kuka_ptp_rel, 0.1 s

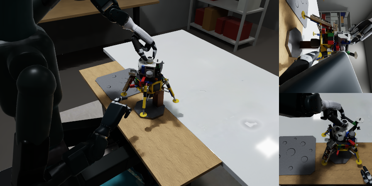R joints 17 -12 14 -23 -105 2 -36, 307 -125 169, 82 56 -4, 4 1 100, 27, tips -30 57 214, -22 101 207, -28 67 143, -46 80 131, -69 90 130. L joints -124 29 -129 -5 -80 9 19, 470 -51 285, -3 -66 -75, 100 -2 -2, 28, tips 7 69 218, 1 117 214, 16 74 153, 34 84 140, 58 94 142. Camera -34 -789 747, 42 69 -58, 85 -52 -1

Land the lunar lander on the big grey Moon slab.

R: GRIP(34.7)
L: PTP_REL {A1 -1.70, A2 0.61, A3 0.31, A4 0.42, A5 -0.60, A6 0.40, A7 -2.46}
L: GRIP(0.0)
